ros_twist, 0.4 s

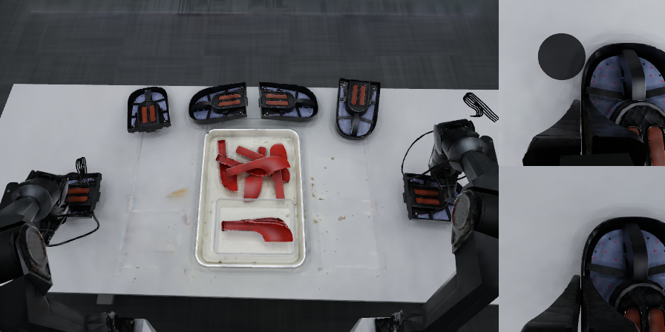R 350 -456 59, 3 -33 -94, -100 5 -5, 2. L 260 472 46, 4 39 -92, 100 -6 2, 2. Camera 1 -2 856, 43 1 -90, 0 -100 -2

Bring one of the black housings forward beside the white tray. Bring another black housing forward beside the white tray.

right_twist: {linear: {x: -0.001, y: 0.000, z: -0.002}, angular: {x: 0.00, y: 0.01, z: 0.01}}
right_gripper: {position: 0.000}
left_twist: {linear: {x: 0.000, y: 0.000, z: 0.000}, angular: {x: 0.00, y: 0.00, z: 0.00}}
left_gripper: {position: 0.000}
